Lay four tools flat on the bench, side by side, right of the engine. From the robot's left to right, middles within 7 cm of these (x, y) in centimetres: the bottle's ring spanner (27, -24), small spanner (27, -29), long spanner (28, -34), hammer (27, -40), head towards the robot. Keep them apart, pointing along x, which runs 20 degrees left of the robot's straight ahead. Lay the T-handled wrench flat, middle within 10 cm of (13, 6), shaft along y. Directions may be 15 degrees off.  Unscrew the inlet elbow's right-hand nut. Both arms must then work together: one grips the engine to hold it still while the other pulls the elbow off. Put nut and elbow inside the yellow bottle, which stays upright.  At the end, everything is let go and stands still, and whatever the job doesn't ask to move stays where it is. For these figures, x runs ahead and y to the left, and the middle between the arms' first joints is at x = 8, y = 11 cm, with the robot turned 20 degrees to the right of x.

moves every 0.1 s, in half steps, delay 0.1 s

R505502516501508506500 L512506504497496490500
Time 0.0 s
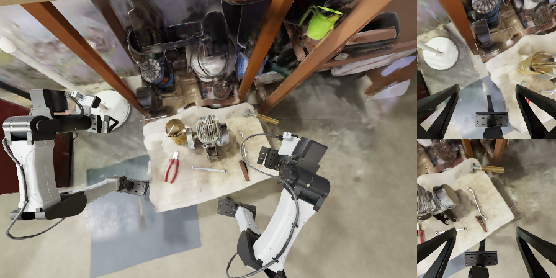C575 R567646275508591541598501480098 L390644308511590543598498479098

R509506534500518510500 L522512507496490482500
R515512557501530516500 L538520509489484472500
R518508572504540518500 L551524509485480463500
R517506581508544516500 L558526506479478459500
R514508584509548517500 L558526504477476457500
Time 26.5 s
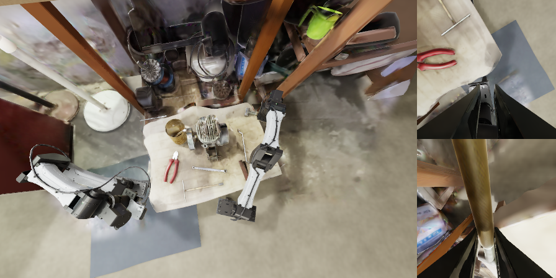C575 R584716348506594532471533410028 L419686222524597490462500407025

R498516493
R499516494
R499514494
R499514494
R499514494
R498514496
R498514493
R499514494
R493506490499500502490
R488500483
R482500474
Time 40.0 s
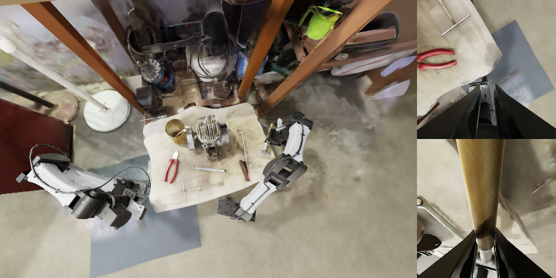C575 R588710302474596491592522468027 L419686222524597490462500407025

R502510444504440495490
R502512444502440497490
R503514447501442496490
R502518448501446496490
R500514460499460494490
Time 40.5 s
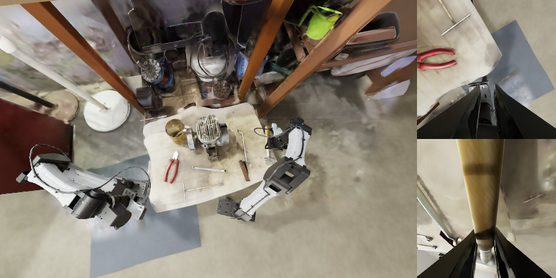C575 R588712295478597488598522501027 L419686222524597490462500407025

R498514466498470496490
R499516472498476496490
R496518472495480496490
R498514473494484498490
R498514476495490496490
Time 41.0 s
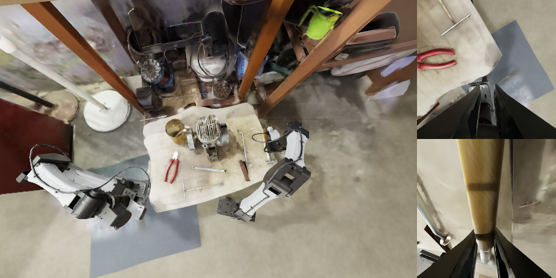C575 R588715292480597487596522517027 L419686222524597490462500407025

R497516480495492496490
R494520478494494498490
R494518478494496498490
R496516479492496497490
R496510479492496497490
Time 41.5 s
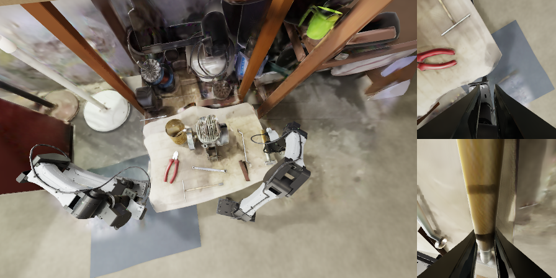C575 R588717292481597488596521519027 L419686222524597490462500407025

R497508480492496497490
R497508480492496497490
R497508480494496498490
R497508480494496498490
R498506483494496498490
R499500492
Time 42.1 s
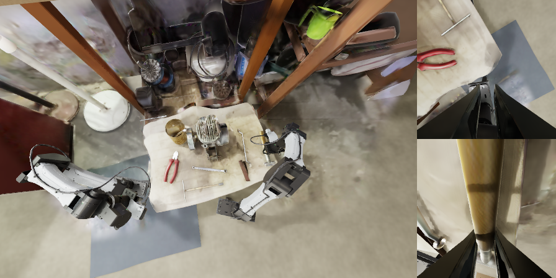C575 R587719290481597486596522519027 L419686222524597490462500407025

R501498496
hold
hold
hold
hold
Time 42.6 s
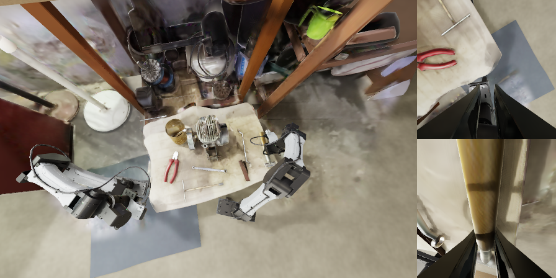C575 R587718289482597485596521520027 L419686222524597490462500407025

hold
R499500502500500500516
R499502504502502501516
R504472505500502500514
R505448504
R485424519504504491500
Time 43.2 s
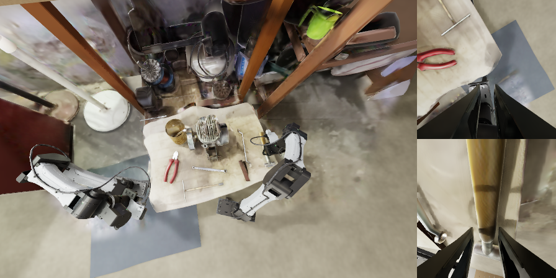C575 R587715288482597483596521520041 L419686222524597490462500407025

R468408539514504478500
R440430540513506480492
R421466535510508487492
R413504522502512494500
R438524508497512500500
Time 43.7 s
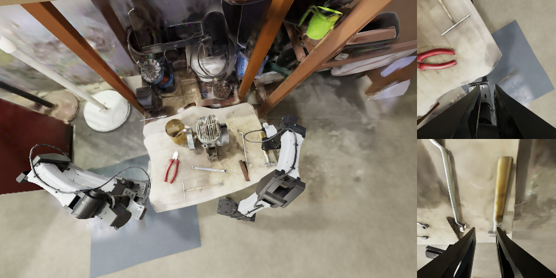C575 R578698294493600493597508522035 L419686222524597490462500407025

R438530508497512500500
R439532511500512500500
R430532509500510500500
R436530509498510499500
R458526503497510500500
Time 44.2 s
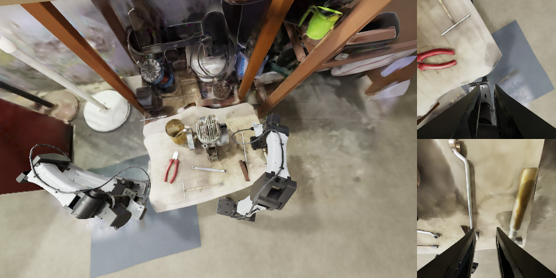C575 R565701296496600495598505519035 L419686222524597490462500407025

R469530504498510499500
R474534505498508499500
R472534504498506499500
R474534501496506499500
R479530501497506498500
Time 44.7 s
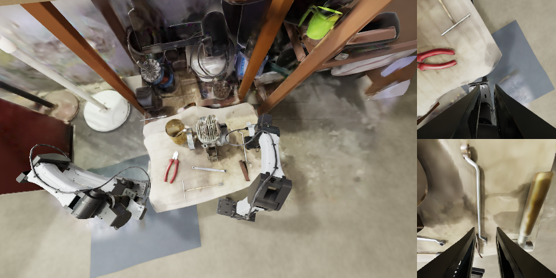C575 R559703297497600498599503516034 L419686222524597490462500407025

R480530503498506499500
R480528503
R480528500498504499500
R484526501
R488522499
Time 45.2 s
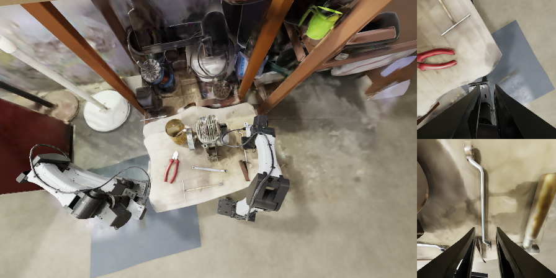C575 R557706297499600499599501515034 L419686222524597490462500407025

R492520501
R493520500
R492520501
R494518498494502501500
R496516499
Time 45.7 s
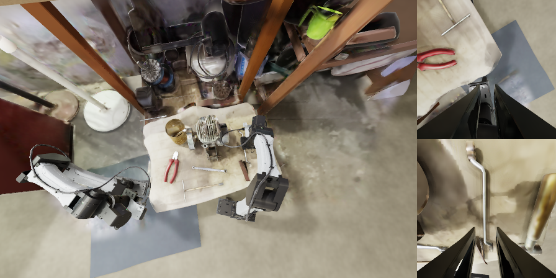C575 R556706297499600500599501514034 L419686222524597490462500407025

R498516499
R498516499
R498514499
R500508500
hold
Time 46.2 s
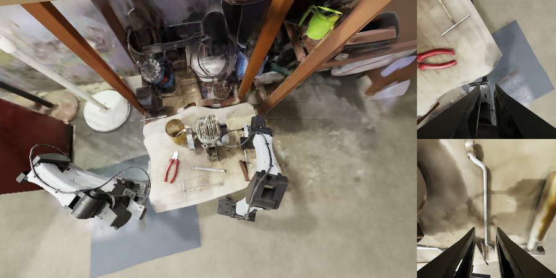C575 R556708297499600498599501513034 L419686222524597490462500407025

hold
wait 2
R500514503
R499528502
R498536499
R497534488
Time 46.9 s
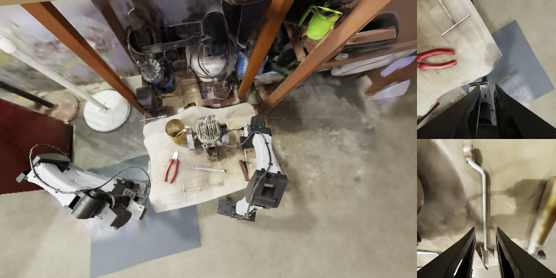C575 R556710298499600500599501513034 L419686222524597490462500407025

R497530490
R499524492
R497524490
R497524490
R497520490
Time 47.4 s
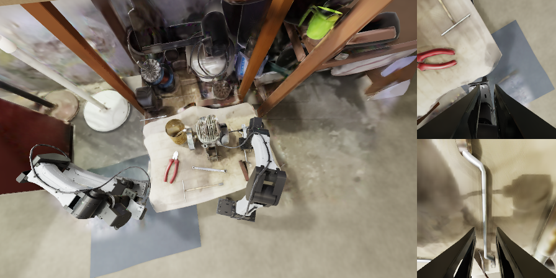C575 R556715298499600499599501513034 L419686222524597490462500407025

R497520490
R496518492
R498516493
R499512492
R499508492
